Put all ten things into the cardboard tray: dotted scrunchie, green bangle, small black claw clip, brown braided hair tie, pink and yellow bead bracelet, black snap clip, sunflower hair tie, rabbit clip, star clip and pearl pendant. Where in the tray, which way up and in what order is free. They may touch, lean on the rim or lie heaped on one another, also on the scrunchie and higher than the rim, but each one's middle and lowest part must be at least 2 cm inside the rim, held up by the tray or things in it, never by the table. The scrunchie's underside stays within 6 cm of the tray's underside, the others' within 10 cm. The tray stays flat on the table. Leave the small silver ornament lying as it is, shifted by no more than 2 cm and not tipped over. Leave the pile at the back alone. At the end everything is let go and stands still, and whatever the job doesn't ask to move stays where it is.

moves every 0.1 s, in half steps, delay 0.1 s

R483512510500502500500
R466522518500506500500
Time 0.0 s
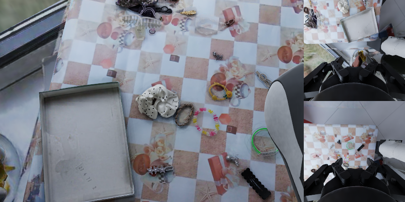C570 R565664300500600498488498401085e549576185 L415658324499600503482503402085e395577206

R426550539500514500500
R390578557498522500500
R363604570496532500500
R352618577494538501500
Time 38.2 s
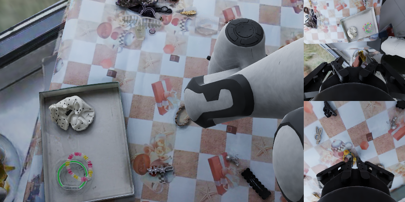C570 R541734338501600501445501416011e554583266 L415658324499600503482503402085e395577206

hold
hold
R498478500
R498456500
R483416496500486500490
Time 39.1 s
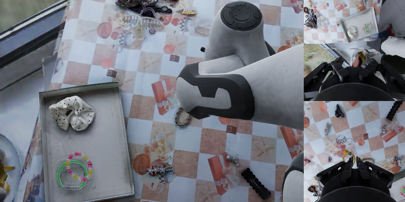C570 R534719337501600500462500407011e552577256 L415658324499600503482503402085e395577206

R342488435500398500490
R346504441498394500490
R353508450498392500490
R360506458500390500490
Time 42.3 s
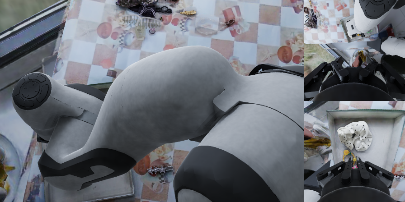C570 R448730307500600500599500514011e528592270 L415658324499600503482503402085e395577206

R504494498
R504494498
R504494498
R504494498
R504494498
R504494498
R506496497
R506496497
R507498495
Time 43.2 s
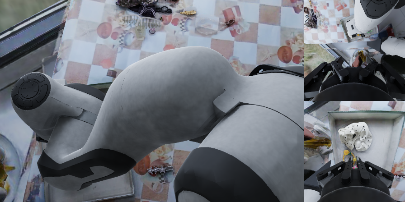C570 R447730308500600500599500514011e528591269 L415658324499600503482503402085e395577206

R507500495
R506500495
R504500498498500500515
R502500500498500500515
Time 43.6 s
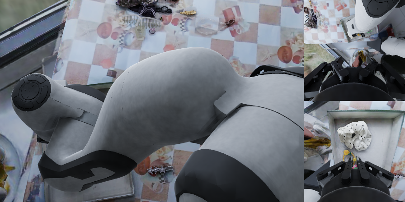C570 R448730307500600500599500514011e528591269 L415658324499600503482503402085e395577206

R504480502498500500515
R508462503498500500505
R546440513498506500500
R583424521498512500500
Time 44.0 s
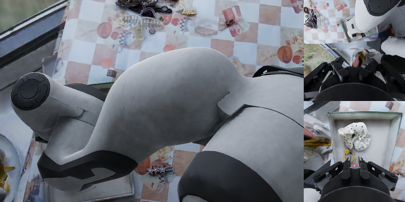C570 R449727307500600501599500514026e529589268 L415658324499600503482503402085e395577206

R630438531498522500509
R663456536498528500509
R679476536498536500517
R677490534498542502509
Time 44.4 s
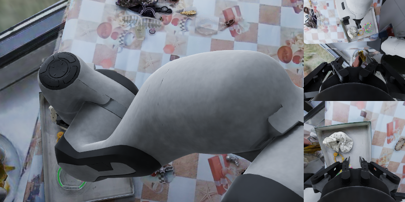C570 R466719313502600501600498501035e538582261 L415658324499600503482503402085e395577206

R669496535498546504518
R663496538499548506510
R662498540501546506518
R662500544501546506509
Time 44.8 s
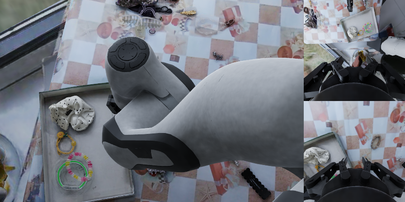C570 R494719319502600499597498476054e545577254 L415658324499600503482503402085e395577206

R643526540501540506514
R625548536501536506506
R575570526501526506507
R534586516501518506500
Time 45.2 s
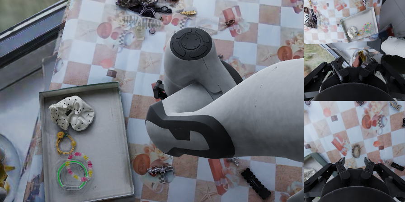C570 R518721325502600500589498455068e550576253 L415658324499600503482503402085e395577206

R499584512499510506500
R481578510497506506500
R477560513
R482544520
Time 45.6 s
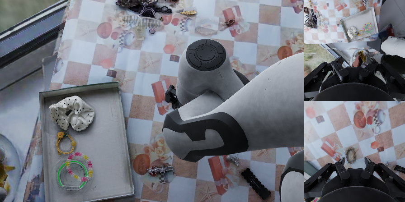C570 R523731323501600499586499450070e553579259 L415658324499600503482503402085e395577206

R485530526
R489522527
R489520527
R489520525
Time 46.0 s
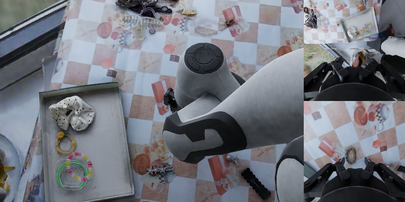C570 R522733323501600499586499449070e552580262 L415658324499600503482503402085e395577206

R489520523
R489520523
R490520521
R492518515
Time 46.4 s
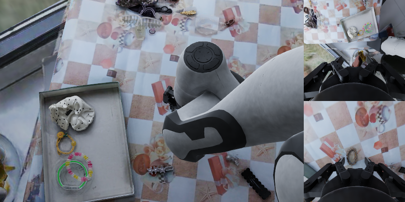C570 R521733325500600499586499449070e552581263 L415658324499600503482503402085e395577206

R495512509
R498504502
hold
R502492498
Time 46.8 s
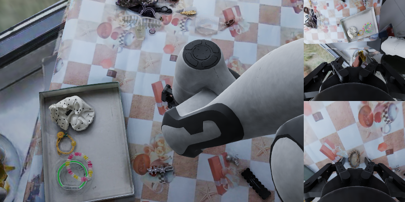C570 R520736327499600499586500449070e553583267 L415658324499600503482503402085e395577206

R502492498
R502492498
R502492498
R502492496
R502492496
R504492496
R504492496
R504494496
R503496494
R503498492
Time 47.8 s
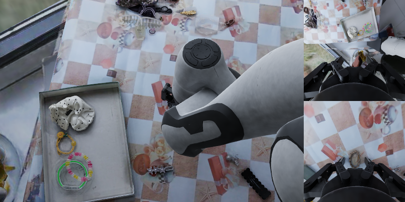C570 R520735327499600500586500449070e553583266 L415658324499600503482503402085e395577206

R503500492
R501500494
hold
hold
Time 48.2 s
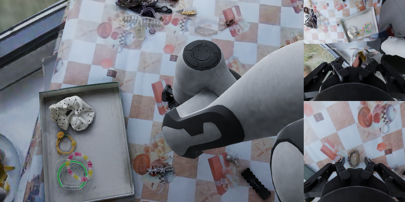C570 R521735326500600499586500449070e552583266 L415658324499600503482503402085e395577206

hold
hold
R500500500500500500460
R500500500500500500460
R500500500500500500460
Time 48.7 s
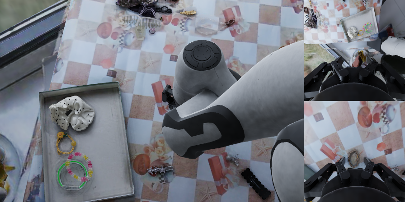C570 R521735326500600499586500449060e552583265 L415658324499600503482503402085e395577206

R500500500500500500460
R500500500500500500462
R500502498500500500463
R500502500500500500463
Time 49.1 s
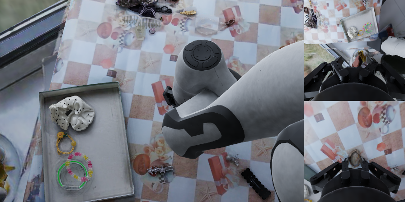C570 R521735326500600499586500449037e552582265 L415658324499600503482503402085e395577206

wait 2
R498478500
R498456500
R473418489500512500490
R451386477500526500490
R406396454500548500490
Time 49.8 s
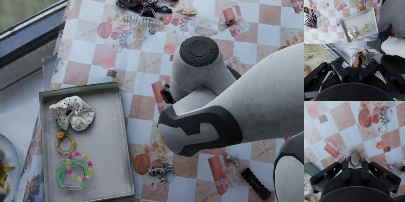C570 R518730326500600499585500447037e551580261 L415658324499600503482503402085e395577206

R372420434502564498490
R346456419502580500490
R331484413500588502490
R327504415498588504490
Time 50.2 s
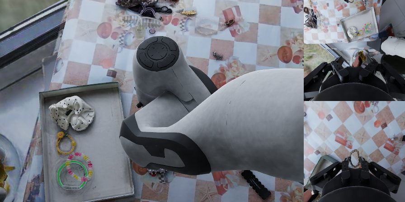C570 R499718318502600501563500422037e545575249 L415658324499600503482502402085e395577206

R330514423496586504490
R355542446496570504490
R378572468496554504490
R423590493494532503490
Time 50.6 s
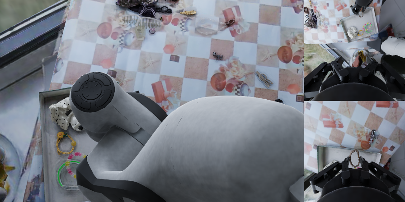C570 R475718303502600503525503403037e537575248 L415658324499600503482502402085e395577206

R453600509493518505490
R472586521493508505490
R481568524494504505490
R480544522496502504490
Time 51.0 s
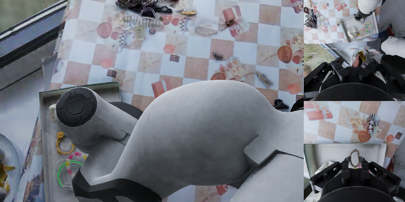C570 R470728301502600501515501401037e532580256 L415658324499600503482502402085e395577206

R478526519
R478516515
R479514514
R481514512
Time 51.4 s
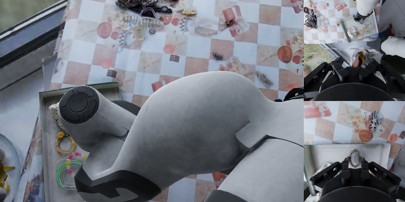C570 R469731302502600500514500401037e531582259 L415658324499600503482502402085e395577206

R485516512
R489516507
R493512505
R496506502
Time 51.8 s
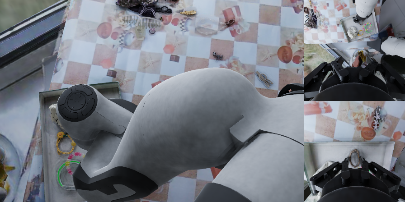C570 R467732303500600500514500401037e530584261 L415658324499600503482502402085e395577206

hold
R502494500
R502492500
R504494500
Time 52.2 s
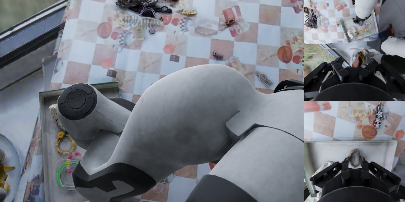C570 R467733304500600500514500401037e530585262 L415658324499600503482502402085e395577206

R504494498
R504494498
R504494498
R504494498
R504494498
R504494498
R504494498
R504494498
R504496496
R506498495
R506500495
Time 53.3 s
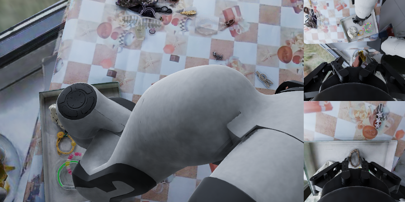C570 R467732304500600500514500401037e530584262 L415658324499600503482502402085e395577206

R504500496
R502500498500500500514
R500500500500500500514
R502478500500500500514
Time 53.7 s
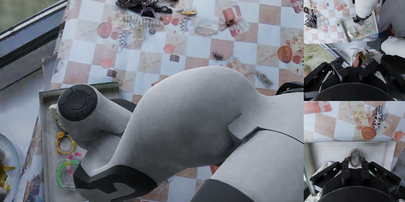C570 R467732303500600500514500401040e530584261 L415658324499600503482502402085e395577206

R504456500500500500508
R541426485
R577404473498504500500
R630418455
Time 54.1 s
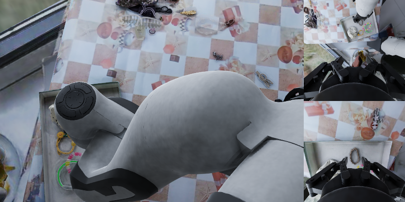C570 R468727303500600500514500401051e533581256 L415658324499600503482502402085e395577206

R669440443500506498500
R684488437502506498500
R678524436502506498500
R626556454502506502500
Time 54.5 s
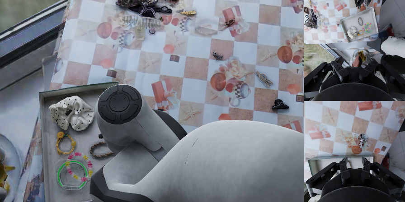C570 R490720295501600499512499401051e540572240 L415658324499600503482502402085e395577206

R577576471500506504500
R529574491
R500570502496504504500
R485560506495504507500
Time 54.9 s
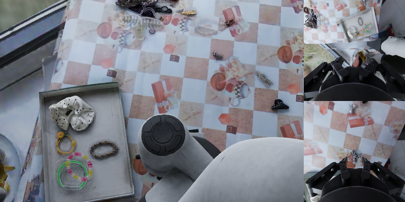C570 R505727290503600503511502401051e542571238 L415658324499600503482502402085e395577206

R479550506493504505500
R477536511494502505500
R478524517
R478518519
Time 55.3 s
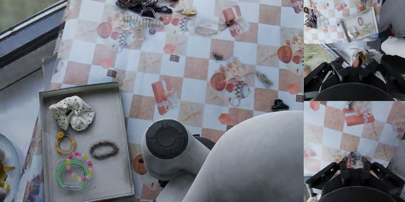C570 R506732288502600501510501401051e542574246 L415658324499600503482502402085e395577206

R480516516
R482516516
R483516514
R485516512
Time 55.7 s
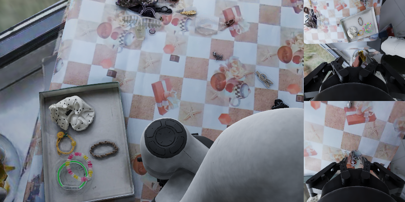C570 R505732289501600501510501401051e542574247 L415658324499600503482502402085e395577206

R489516507
R494512503
R498506498
hold
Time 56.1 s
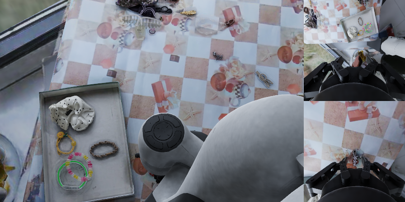C570 R503735291500600500509500400051e541576251 L415658324499600503482502402085e395577206

R502496498
R502492500
R502492500
R502494500
R502494500
R502494500
R504494500
R504494502
R504494502
R504494500
R504496500
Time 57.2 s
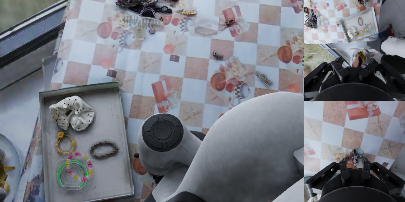C570 R502735291500600500509500400051e541576252 L415658324499600503482502402085e395577206

R506496497
R506498495
R505500493
R505500493
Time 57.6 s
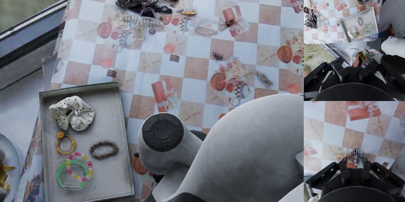C570 R503734291500600500509500400051e541576251 L415658324499600503482502402085e395577206

R504500496
hold
hold
hold
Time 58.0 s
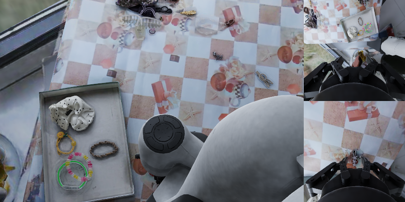C570 R503734290500600500510500400051e541576251 L415658324499600503482502402085e395577206

hold
R500502502500500500460
R500502502500500500460
R498502502500500500460
R498500502500500500467
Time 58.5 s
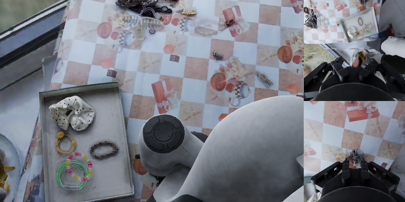C570 R503734290500600500510500400026e541576250 L415658324499600503482502402085e395577206

R498500500500500500482
R498502500500500500483
R498502500500500500483
R498502500500500500483
R498480500
R498458500
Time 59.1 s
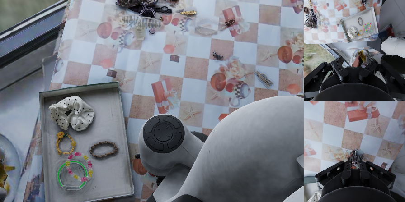C570 R503734290500600500509500400017e541575249 L415658324499600503482502402085e395577206

R474422515
R455392529
R416402556502492500490
R380422578504490500490
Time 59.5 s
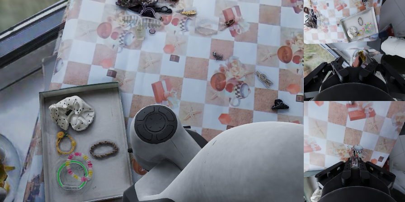C570 R499725292501600499509499400017e541572242 L415658324499600503482502402085e395577206

R351464589500492502490
R333502593494494505490
R346552578491496505490
R363590566487498508490
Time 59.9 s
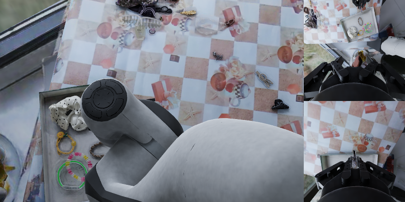C570 R481714304503600506514506401017e539573241 L415658324499600503482502402085e395577206

R404608545485500506490
R439608529486500504490
R462586518490500503490
R473560513494500505490
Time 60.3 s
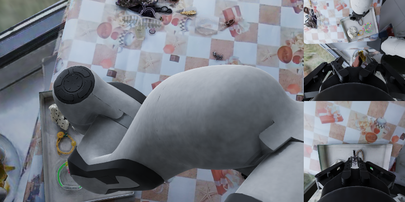C570 R469724310502600502515501401017e535581258 L415658324499600503482502402085e395577206

R477536511496500504490
R479522508
R479516508
R479516508
